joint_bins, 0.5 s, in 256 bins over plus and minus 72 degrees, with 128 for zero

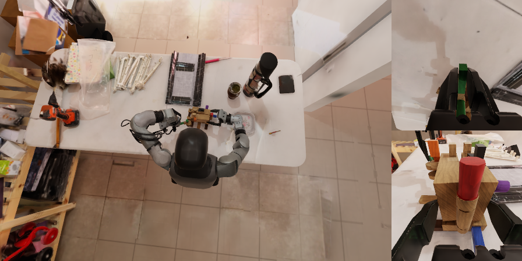R joints -51 -35 47 54 46 -33 73, 299 -55 77, 9 96 -26, 100 -9 1, 66. L joints -119 64 -119 -22 88 -54 5, 226 134 80, 5 -8 -100, 92 38 1, 11. Camera -8 -13 1044, 21 3 -98, 12 -99 -1

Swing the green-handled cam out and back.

128 128 128 128 128 128 128 175 130 129 130 128 104 128 107 0
